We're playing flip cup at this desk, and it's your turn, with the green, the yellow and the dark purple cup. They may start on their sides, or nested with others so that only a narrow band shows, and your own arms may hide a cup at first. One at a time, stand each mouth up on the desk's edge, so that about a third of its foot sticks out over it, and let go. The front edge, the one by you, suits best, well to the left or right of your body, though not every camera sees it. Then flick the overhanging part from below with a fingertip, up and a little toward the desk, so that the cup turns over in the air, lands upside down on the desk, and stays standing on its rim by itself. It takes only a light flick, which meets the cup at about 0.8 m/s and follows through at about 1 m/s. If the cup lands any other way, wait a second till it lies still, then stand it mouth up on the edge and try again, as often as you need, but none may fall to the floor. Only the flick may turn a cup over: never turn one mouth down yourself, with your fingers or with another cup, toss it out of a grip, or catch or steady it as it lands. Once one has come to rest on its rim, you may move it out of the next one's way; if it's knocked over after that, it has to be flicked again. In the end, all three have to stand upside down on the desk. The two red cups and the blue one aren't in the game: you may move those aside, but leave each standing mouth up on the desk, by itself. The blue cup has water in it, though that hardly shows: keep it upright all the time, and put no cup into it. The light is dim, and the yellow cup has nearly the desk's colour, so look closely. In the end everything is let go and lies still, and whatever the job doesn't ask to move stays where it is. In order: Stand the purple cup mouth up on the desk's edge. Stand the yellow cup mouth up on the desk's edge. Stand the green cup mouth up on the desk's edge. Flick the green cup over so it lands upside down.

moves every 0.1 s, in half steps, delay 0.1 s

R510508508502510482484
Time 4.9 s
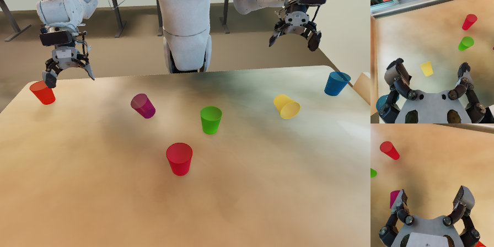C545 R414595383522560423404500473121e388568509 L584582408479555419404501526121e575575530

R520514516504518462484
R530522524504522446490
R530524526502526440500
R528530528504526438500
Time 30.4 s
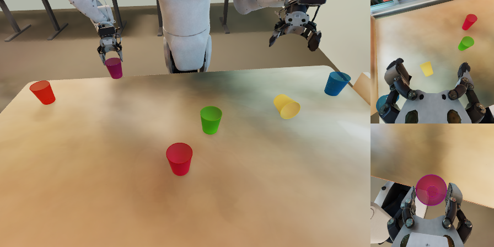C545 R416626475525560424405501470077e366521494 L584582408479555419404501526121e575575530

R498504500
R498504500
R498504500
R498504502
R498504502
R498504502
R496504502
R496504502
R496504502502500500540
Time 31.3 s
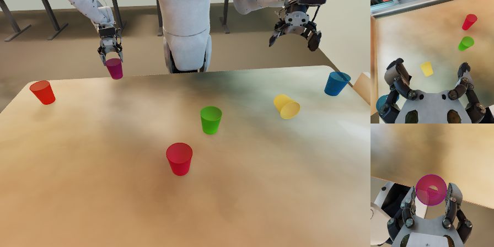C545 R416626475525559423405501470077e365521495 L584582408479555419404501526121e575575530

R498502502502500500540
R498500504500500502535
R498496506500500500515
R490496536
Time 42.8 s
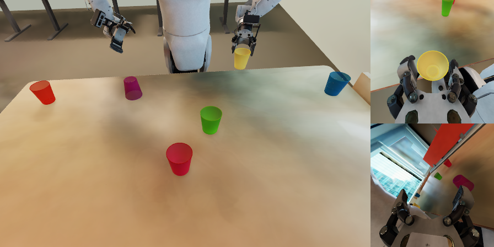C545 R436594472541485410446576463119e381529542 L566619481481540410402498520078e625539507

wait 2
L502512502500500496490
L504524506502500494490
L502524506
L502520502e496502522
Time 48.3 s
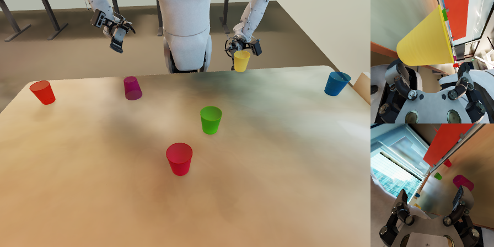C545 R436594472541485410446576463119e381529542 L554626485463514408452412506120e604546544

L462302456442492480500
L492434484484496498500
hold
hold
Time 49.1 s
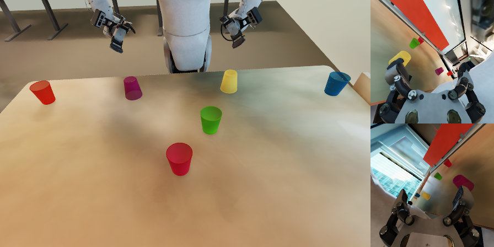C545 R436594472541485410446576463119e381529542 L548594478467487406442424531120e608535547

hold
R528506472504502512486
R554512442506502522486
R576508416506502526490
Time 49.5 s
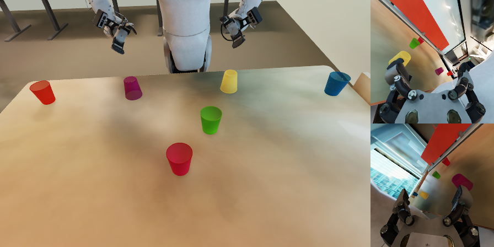C545 R440596469542491410441573465111e382530543 L548594478467487406442424531120e608535547

R586510406506500530500
R590506402506498530500
R590506400506498530500
R590504398506498530500
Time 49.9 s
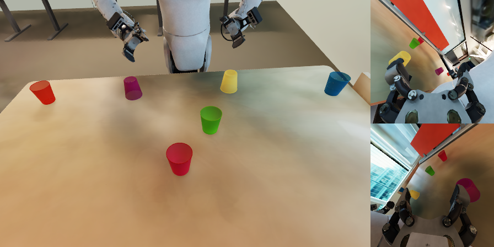C545 R457601451543507410426559469105e386539544 L548594478467487406442424531120e608535547

R592502398504496530500
R592502396504494528500
R592502396504492528500
R595500394504490528500
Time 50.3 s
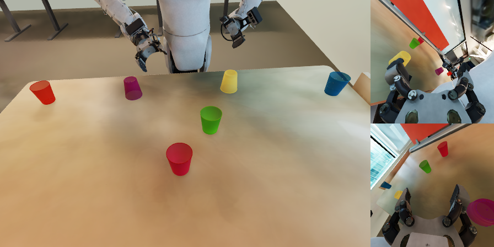C545 R474605433543524413415542469105e395558539 L548594478467487406442424531120e608535547

R595500394504490528500
R595502394504488530500
R596502396504486528500
R597500394504486528500
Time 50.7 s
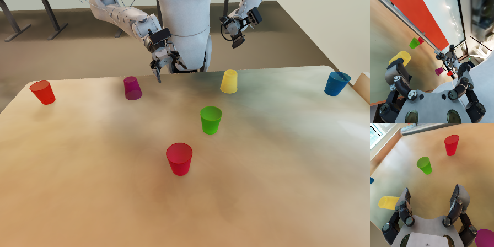C545 R492609414543539419410524463105e409578521 L548594478467487406442424531120e608535547

R596502396504486528500
R596502396504484528500
R596506396506480528500
R574500416504484520500
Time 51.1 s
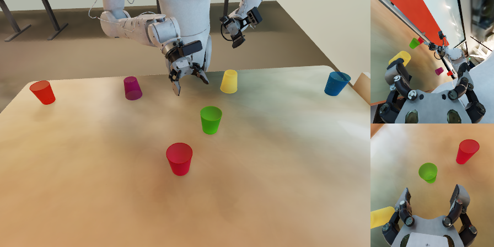C545 R508612397542551425411509456105e423587497 L548594478467487406442424531120e608535547

R552496438502490514500
R526500470502494508500
R512496488
hold
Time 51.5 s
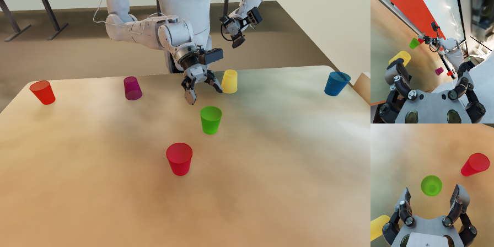C545 R519613385542558430414500448105e434586481 L548594478467487406442424531120e608535547

hold
hold
R504512496500500500493
R506524492500500500493
R508536490500500500495
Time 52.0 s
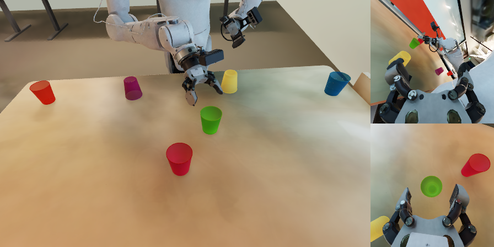C545 R520614384542558430414500448101e435586480 L548594478467487406442424531120e608535547

R510540488
R508544488
R508542488
R506532490
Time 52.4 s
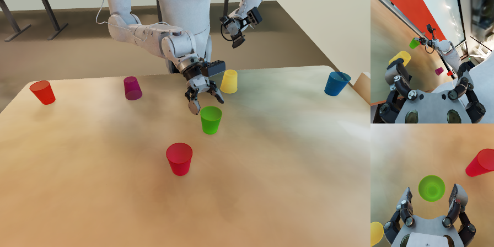C545 R522622382543558430415500448098e437586480 L548594478467487406442424531120e608535547

R504524492
R502510494
R500502496
hold
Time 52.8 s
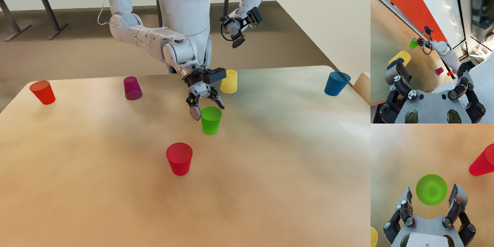C545 R522626381542558430414500448098e439585480 L548594478467487406442424531120e608535547

hold
hold
R500500500500500500460
R500500500500500500460
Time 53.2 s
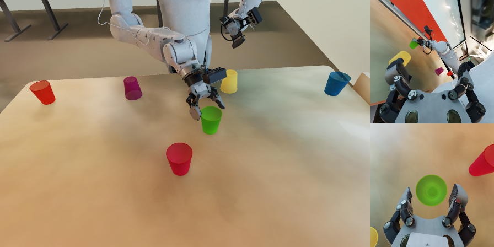C545 R522626381542558430414500448092e439585479 L548594478467487406442424531120e608535547

R500500500500500500469
R500500500500500500477
R492472510500502500478
R486444518500502500478
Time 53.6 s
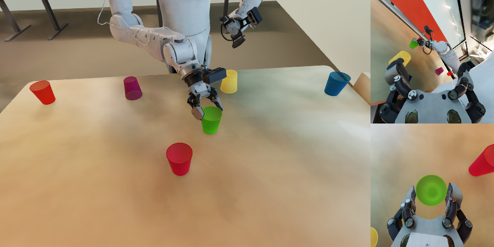C545 R522625381542558430414500448078e438586480 L548594478467487406442424531120e608535547

R456454558498504500490
R426482596500506500490
R409508624504506500490
R411506624502506500490
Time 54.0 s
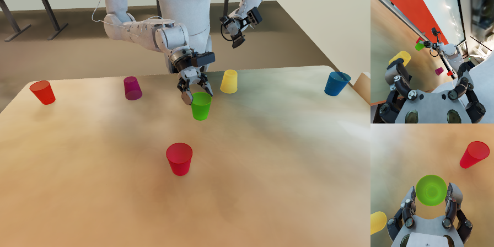C545 R512618393540557428413500451078e428586490 L548594478467487406442424531120e608535547

R409506622502508500490
R411506624502508500490
R411504624502508500490
R411506624502506502490
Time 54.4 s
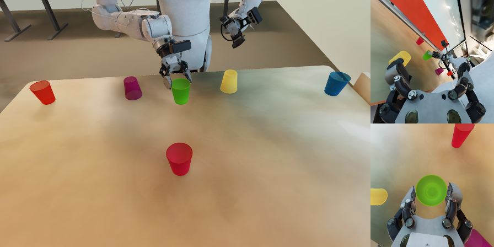C545 R494618416536557426410500457078e410581511 L548594478467487406442424531120e608535547

R411506624502506502490e402408584
R411506626504506502490
R411508626504506500490
R411508626504506500490
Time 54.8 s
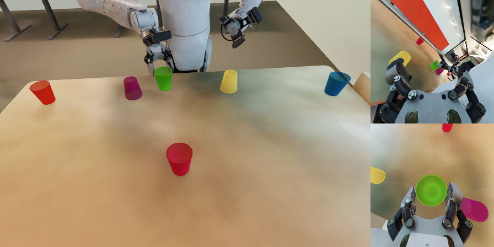C545 R476617438532556424408500462078e391563527 L548594478467487406442424531120e608535547

R411510628506506502490
R413508628506506502490e448372526
R413506628504506502490e462378518
R409510632506506504490
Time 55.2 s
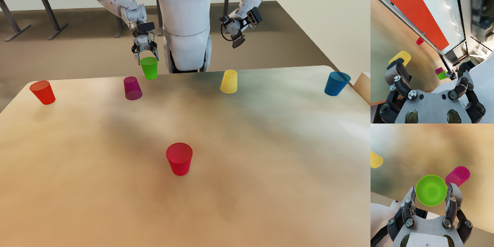C545 R459617461528555422406501467078e378540533 L548594478467487406442424531120e608535547

R438524594506502504490
R468536554
R488522518
R494508508
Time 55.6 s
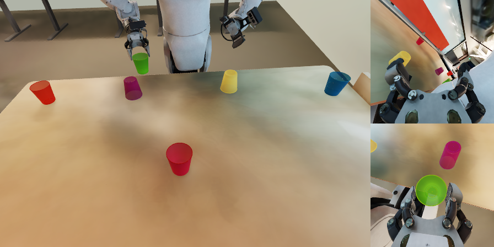C545 R448621476526558422405500469078e375528534 L548594478467487406442424531120e608535547

hold
hold
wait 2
R502512502502500500490
R502522500504500502490
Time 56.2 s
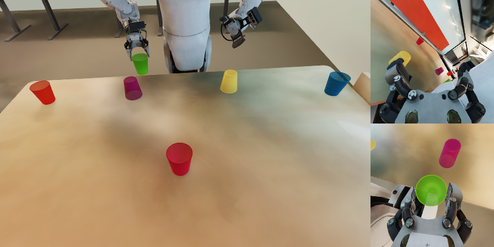C545 R448622476526558422405500469078e376528534 L548594478467487406442424531120e608535547

R502522498
R502516496
R500512498
R500508498
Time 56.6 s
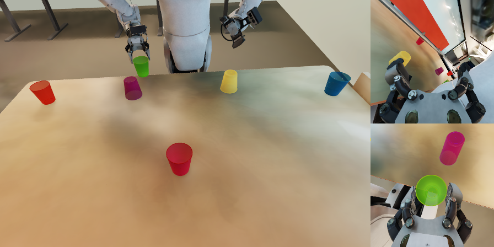C545 R448626476525559424405500469078e377531536 L548594478467487406442424531120e608535547

R500504500
R500504500
R500504502
R500504502
R500504502
R500504502
R498504502
R498504502
R498504502502500500540
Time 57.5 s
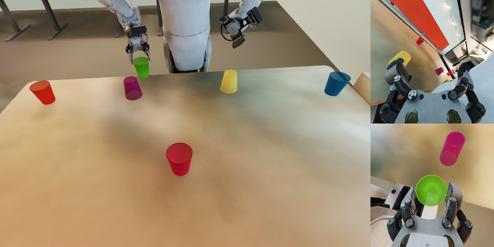C545 R448626476525559423405500469078e378531536 L548594478467487406442424531120e608535547

R500502502502500500540
R498500504500500500535
R498496504500500500515
R488498536
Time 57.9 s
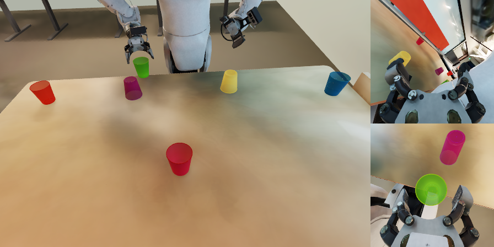C545 R448627477525559424405500469117e378531536 L548594478467487406442424531120e608535547

R480498564
R484518576504504488500
R494532566506510476500
R506548538508518464500e518532514
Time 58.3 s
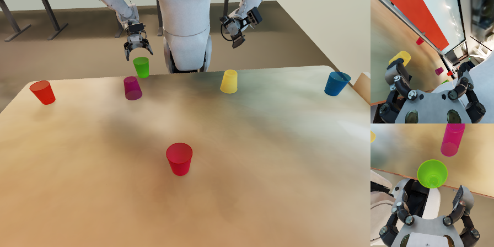C545 R446628487528558423405507471119e378529538 L548594478467487406442424531120e608535547

R518556514510520454500e522552510
R526560494508518450500
R524562494510520450500
R524562494512520450500
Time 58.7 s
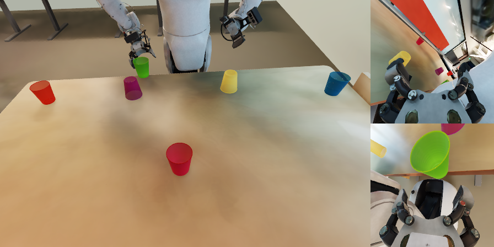C545 R450637492535554424408536483119e382536542 L548594478467487406442424531120e608535547

R524562494512518450500
R526562494514516450500
R526564496516516450500
R520560482514512460500
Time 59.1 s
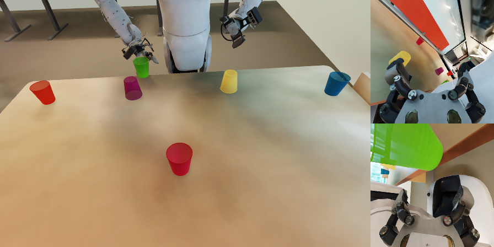C545 R456650492546546424431572502119e391549543 L548594478467487406442424531120e608535547

R516556470510508472500
R508536464504504486500
R506520468
R504506482
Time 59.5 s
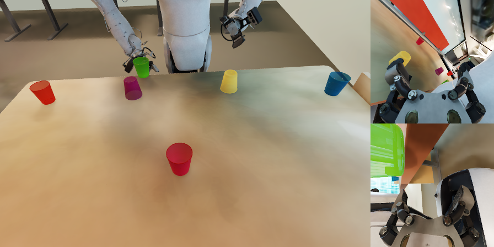C545 R458660487550543425444582510119e396558541 L548594478467487406442424531120e608535547

R502500492
hold
hold
R508366478470514482500
R516230458438526466500
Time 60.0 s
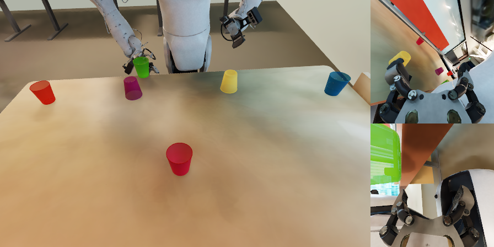C545 R459660486550543425444583510119e397559540 L548594478467487406442424531120e608535547

R546172454416518488500
R566178448406512520500
R542304464442508514500
R508436488484504502500
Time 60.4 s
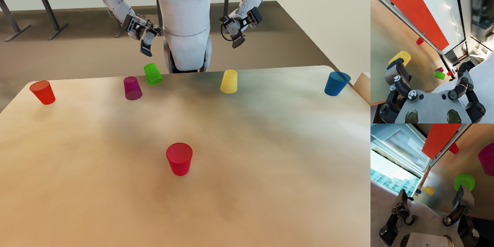C545 R468598474542488410447577465119e392544547 L548594478467487406442424531120e608535547

hold
hold
hold
hold
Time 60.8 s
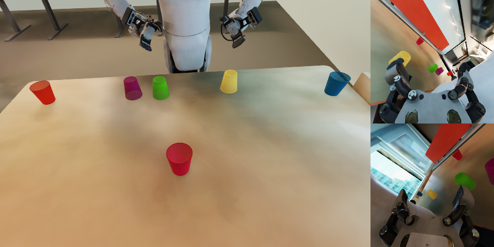C545 R468594473541486410446576463119e391543548 L548594478467487406442424531120e608535547

hold
hold
hold
hold
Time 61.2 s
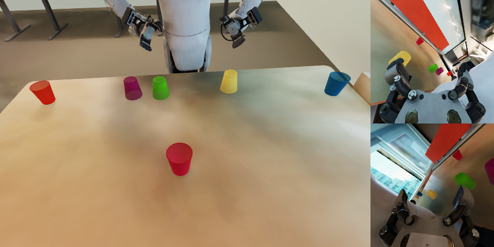C545 R468594473541486410446575463119e391543548 L548594478467487406442424531120e608535547

hold
hold
hold
hold
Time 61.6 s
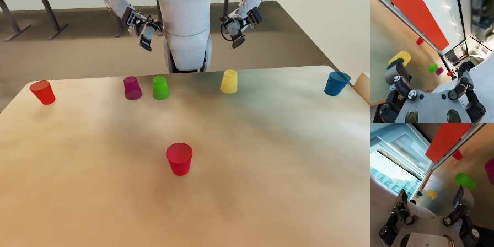C545 R468593473541486410446575463119e391543548 L548594478467487406442424531120e608535547

hold
hold
hold
hold
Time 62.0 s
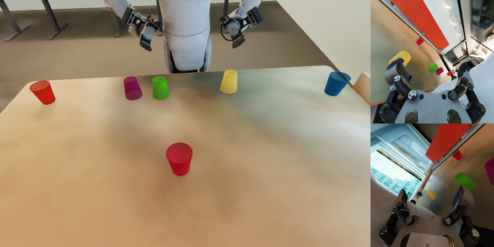C545 R468593473541486410446575463119e391543548 L548594478467487406442424531120e608535547

done
